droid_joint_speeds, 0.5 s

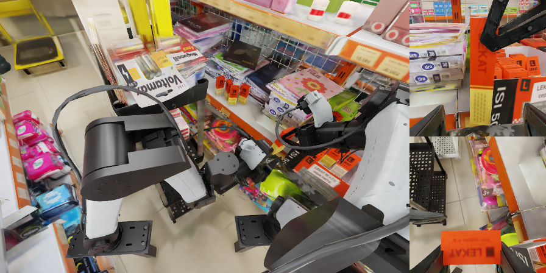R joints -46 54 56 -76 -40 -64, 190 -271 199, 60 29 -74, 42 -91 -2, 38. L joints -72 115 39 79 -11 0, 180 -224 139, 49 -87 5, -87 -49 0, 65. Camera -83 -7 546, 62 -6 -78, -5 -100 3

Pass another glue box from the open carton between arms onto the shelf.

[0.08, -0.05, -0.07, 0.00, 0.01, 0.01, 0.66, 0.01, 0.15, 0.15, 0.08, 0.00, 0.01, 0.33]
